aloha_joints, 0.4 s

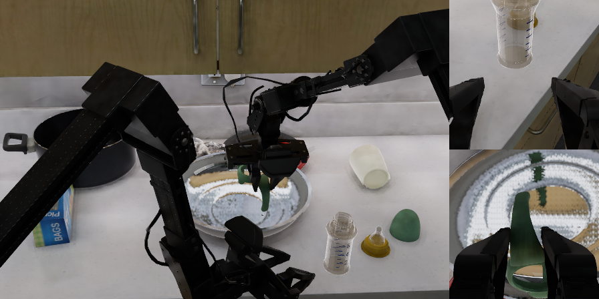R joints 25 45 -15 -6 49 -158, 520 -79 121, 20 0 -98, -9 100 -2, 24. L joints -46 57 21 10 -65 -1, 350 -122 67, 55 -80 -25, -82 -57 1, 56. Camera -293 24 670, 87 -3 -49, -3 -100 0
[-0.807, 0.990, 0.370, 0.169, -1.142, -0.013, 0.86, 0.435, 0.783, -0.269, -0.109, 0.856, -2.753, 0.36]

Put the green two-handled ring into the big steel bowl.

[-0.800, 0.975, 0.383, 0.170, -1.144, -0.002, 0.87, 0.441, 0.877, -0.349, -0.109, 0.820, -2.743, 0.00]
